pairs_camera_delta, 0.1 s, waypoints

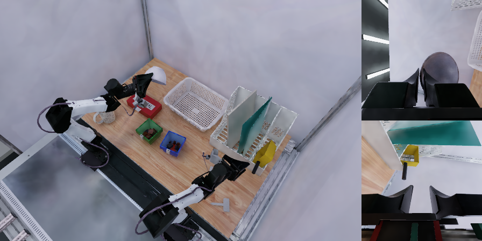R 293 215 1095, 75 -40 53, 15 -67 -72, 46. L -146 -218 1177, 95 -30 -11, 23 40 89, 6. Camera 1235, 0 -55 -84

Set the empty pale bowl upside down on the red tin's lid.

R: position x=-47 y=-10 z=-8 rotation rx=+8.7 ry=-17.6 rz=+8.1 grip=-1 | L: position x=+18 y=+58 z=-40 rotation rx=+6.6 ry=+8.0 rz=+9.3 grip=-6
